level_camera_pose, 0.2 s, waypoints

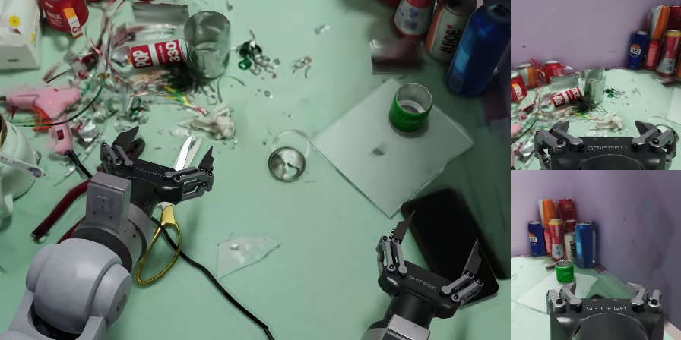R 229 893 346, 43 31 85, 89 0 -45, 80. L -106 916 486, 25 47 85, 96 1 -29, 102. Camera 1017, 0 90 43, 100 0 0
R557723337543531585589500455080 L474729371525547585596501471102

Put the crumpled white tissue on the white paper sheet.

L478730381538547580589505455102
